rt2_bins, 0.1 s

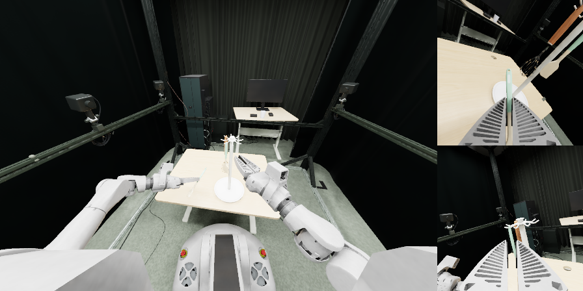R 305 -64 388, 90 45 1, 44 -87 -21, 17. L 383 156 170, 46 -78 -42, -58 -62 53, 9. Base. Camera -120 24 732, 84 0 -54, 0 -100 -1

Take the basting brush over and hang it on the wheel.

0 125 131 124 139 138 141 210 120 123 135 114 131 129 255 128 128 128
